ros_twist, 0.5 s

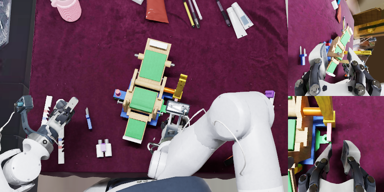R 356 -86 75, 73 -17 -66, -23 -97 0, 20. L 366 240 219, 83 -41 -38, 13 -52 84, 44. Camera 118 21 1326, 24 0 -97, 2 -100 0

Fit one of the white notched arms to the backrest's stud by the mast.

right_twist: {linear: {x: -0.025, y: -0.043, z: 0.110}, angular: {x: 0.14, y: 0.03, z: 0.05}}
right_gripper: {position: 0.052}
left_twist: {linear: {x: -0.108, y: 0.144, z: -0.102}, angular: {x: -0.48, y: 0.53, z: 1.07}}
left_gripper: {position: 0.043}
